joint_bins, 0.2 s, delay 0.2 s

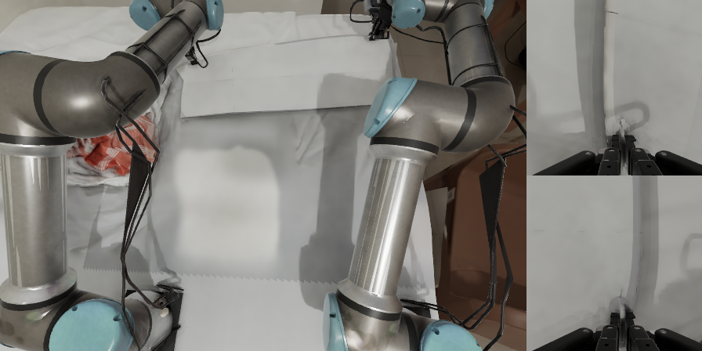R joints 79 -24 30 -110 -85 73, 953 -333 69, 26 4 -97, 96 12 26, 9. L joints 81 -37 53 -106 -91 -114, 830 304 55, 1 -2 -100, -96 -27 0, 9. Camera 81 1 757, 41 4 -91, 6 -100 -2

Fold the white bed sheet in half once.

128 128 128 128 128 128 127 128 127 128 129 128 128 129
